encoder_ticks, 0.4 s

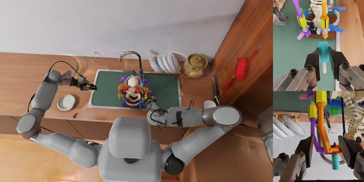R joints -99 -49 81 141 -32 -12 -58, 457 -71 233, 83 19 -53, -21 98 3, 43. L joints -59 -18 92 -75 -64 2 81, 498 312 225, 16 -77 -61, -98 -17 -4, 14. Camera -163 -35 1227, 55 3 -84, 6 -100 0
916,1493,2971,3648,1685,1909,1383,43,1379,1841,3100,1200,1322,2076,2967,14

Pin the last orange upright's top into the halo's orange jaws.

833,1409,2953,3635,1677,1804,1342,43,1522,1790,2980,1173,1129,2030,2917,0
